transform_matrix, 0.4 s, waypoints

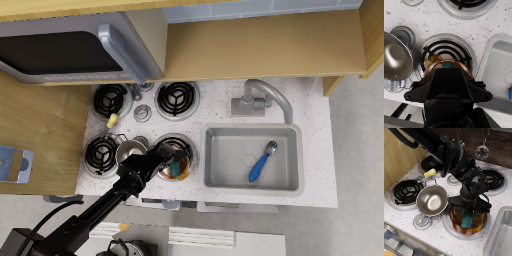R 245 -68 111, 19 5 -98, 27 -96 0, 33. Camera 151 -249 767, 25 19 -95, 6 -98 -18
matrix: 0.944 0.268 0.194 0.245 0.263 -0.963 0.052 -0.068 0.200 0.002 -0.980 0.111; gripper: 0.033

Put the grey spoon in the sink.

matrix: 0.788 0.557 0.263 0.265 0.566 -0.823 0.049 -0.054 0.244 0.110 -0.963 0.147
